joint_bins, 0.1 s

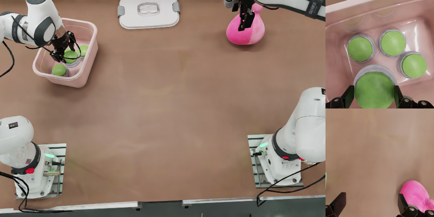R joints 71 -29 -35 -123 -16 100 -54, 394 -324 409, 0 0 -100, 99 10 0, 84. L joints 18 1 -35 -140 2 141 -80, 458 386 143, 0 2 -100, 87 -49 -1, 66. Camera -272 -23 1195, 39 -1 -92, -5 -100 -1

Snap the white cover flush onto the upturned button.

128 128 128 128 128 128 128 255 127 133 130 128 134 132 124 83
